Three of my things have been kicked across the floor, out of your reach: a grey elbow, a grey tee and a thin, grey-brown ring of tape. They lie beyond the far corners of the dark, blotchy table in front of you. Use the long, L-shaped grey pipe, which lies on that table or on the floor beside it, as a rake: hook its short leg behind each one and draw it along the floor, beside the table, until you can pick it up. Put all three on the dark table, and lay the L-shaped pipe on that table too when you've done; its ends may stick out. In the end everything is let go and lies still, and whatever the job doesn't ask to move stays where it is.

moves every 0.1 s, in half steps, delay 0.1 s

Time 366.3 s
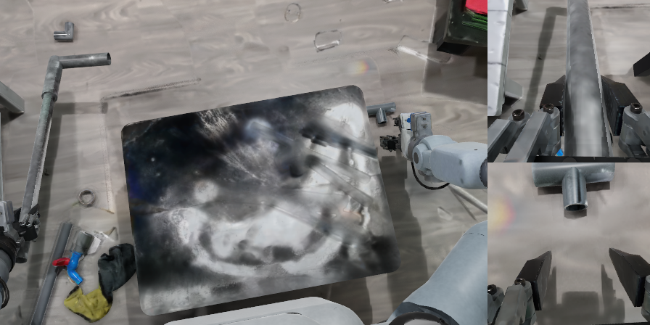C578 R606835346494591541599501512055e615681282 L388750288493580560599498514028e374642170

L480500631502496501490
L470506631498494499490
L466512630496494501490
L458512627493492502490
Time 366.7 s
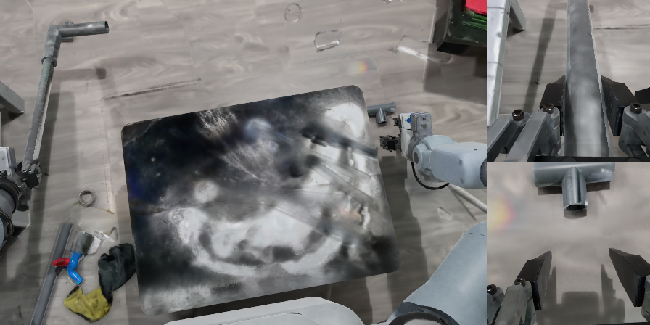C578 R606835346494591541599501512055e615681282 L384752313492581557599499516028e366662189

L457516625493490502490
L450516625493488504490
L447518622491488504490e514548628
L446514618491488504490e517504631
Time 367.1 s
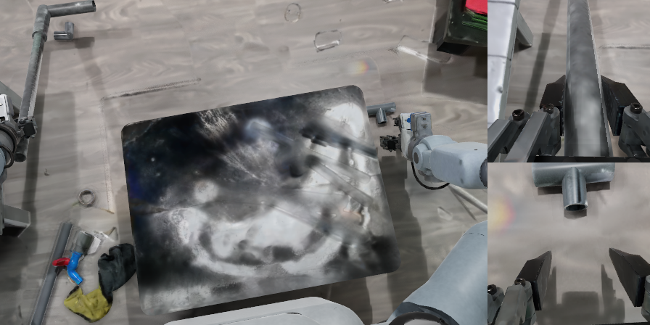C578 R606835346494591541599501512055e615681282 L377756338487585551598502521028e365676213

L442510612492486506490
L448508591494488507490
L455508573495490505490
L467506545495492503490e520472562
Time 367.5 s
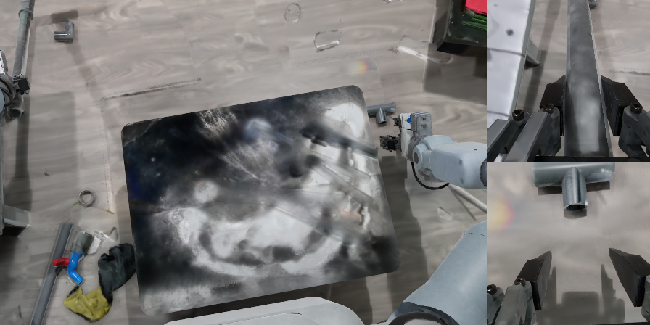C578 R606835346494591541599501512055e615681282 L369758357481587546596506528028e370675234

L477502529497494503490
L484500512
L495504503
L499504498
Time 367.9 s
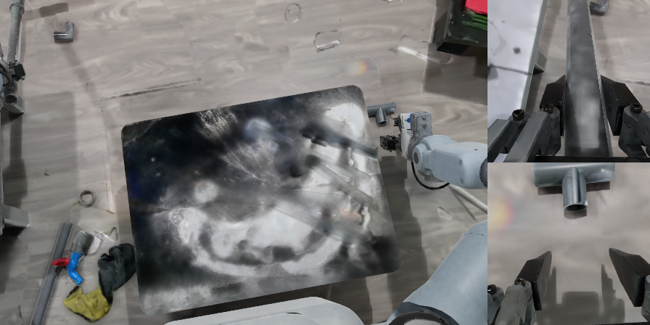C578 R606835346494591541599501512055e615681282 L366758361479587545595507531028e372672240

L501502498
hold
L502518494
L503532488
L507566475
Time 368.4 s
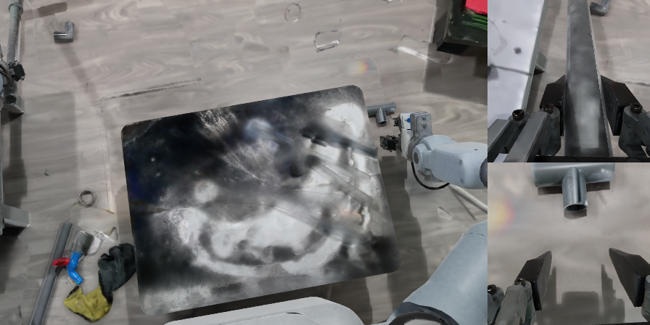C578 R606835346494591541599501512055e615681282 L367760361478587545595507531028e372673240

L508590465e498512493
L508604457499500498490e500516494
L508602457
L511586447
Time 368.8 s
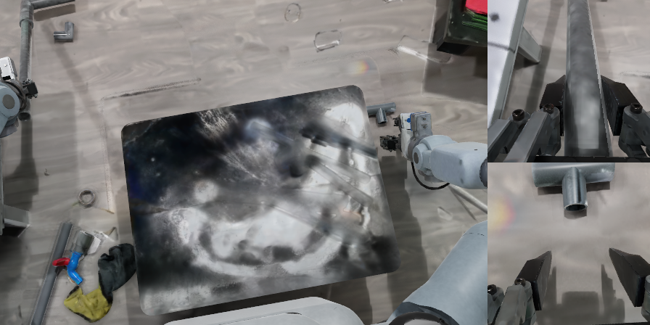C578 R606835346494591541599501512055e615681282 L368777355479586546595506531028e371676238

L516570436
L521538419
L526522399
L531514390
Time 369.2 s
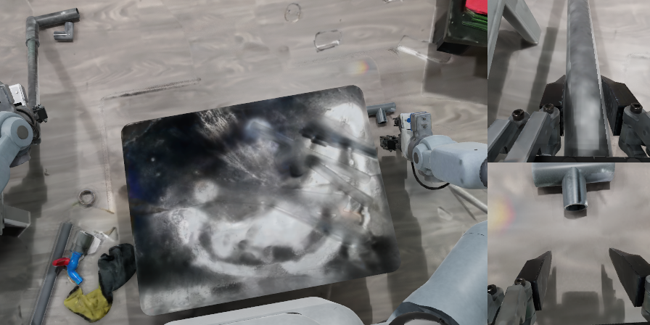C578 R606835346494591541599501512055e615681282 L370784341478586546594507532028e369677230

L536512392
L539510390
L538508388
L539508384
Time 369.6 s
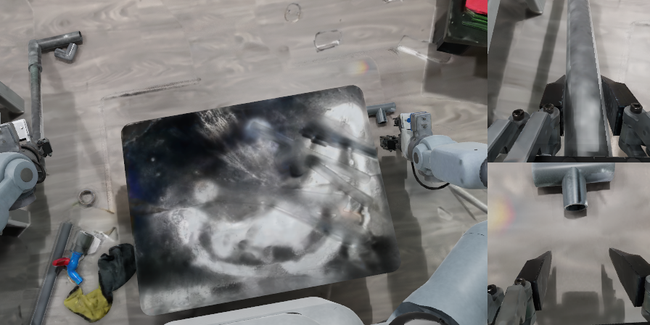C578 R606835346494591541599501512055e615681282 L375785321479586546595507532028e365673214

L540508380e493486415
L540508378e496482416
L541506376
L539504376
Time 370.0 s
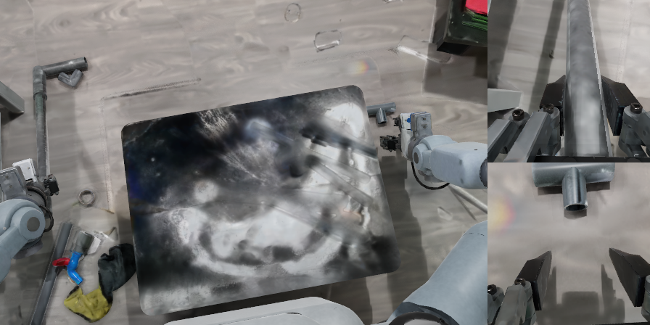C578 R606835346494591541599501512055e615681282 L381785298479586546595507532028e364668198

L539506376
L539506376
L539506376
L539506374
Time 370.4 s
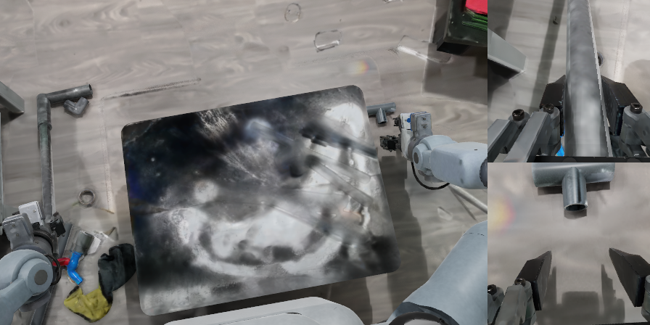C578 R606835346494591541599501512055e615681282 L386785276478586546595507531028e365660186

L539506374
L539506374
L539506374e508446492
L535506383e507452506
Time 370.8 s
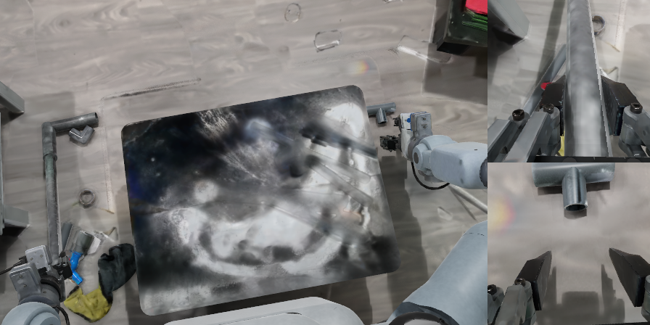C578 R606835346494591541599501512055e615681282 L392785253478586547595507532028e368651179

L532506393495500496490
L521504425
L516504449
L509504474
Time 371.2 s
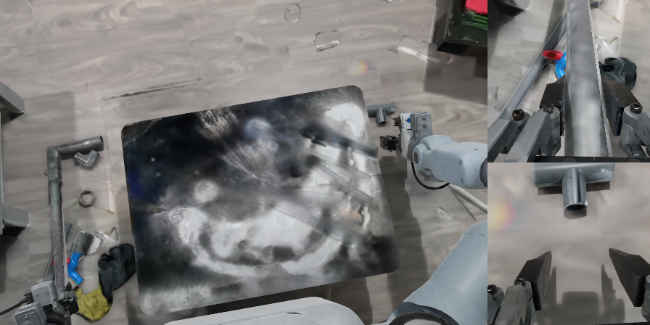C578 R606835346494591541599501512055e615681282 L396786239479586546595506531028e369646179

L504502485
L503502490
L503502490
L503502490
L503502490
L502502492
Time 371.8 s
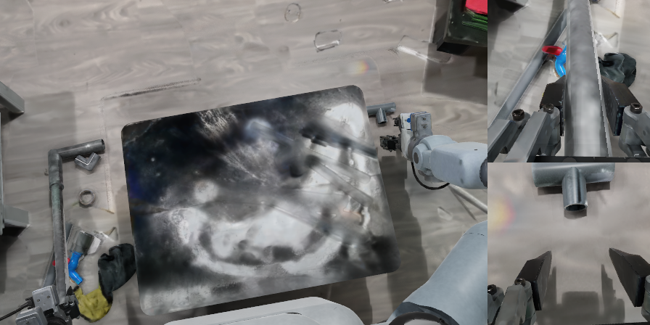C578 R606835346494591541599501512055e615681282 L397786238480587546595506531028e369645179

L502502494
L501502496
hold
hold
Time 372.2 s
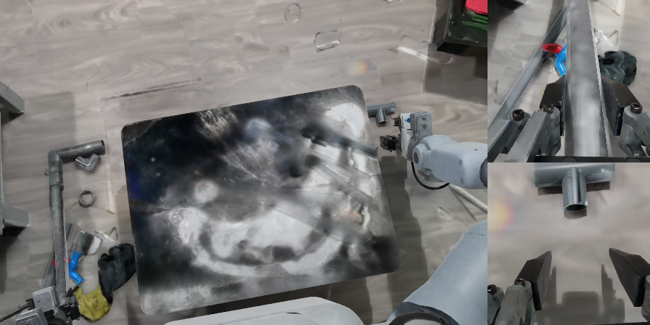C578 R606835346494591541599501512055e615681282 L397786237480587545595506531028e369645179

hold
L498488508
L493476517
L486440544
L477412568
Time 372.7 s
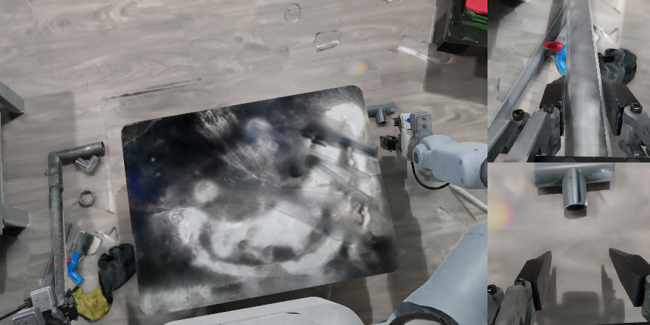C578 R606835346494591541599501512055e615681282 L396782237480589542595506531028e372640175

L480398580516508502490
L486402573524516503490
L497416547531522502490e545428479
L507424533535528501490e540434492
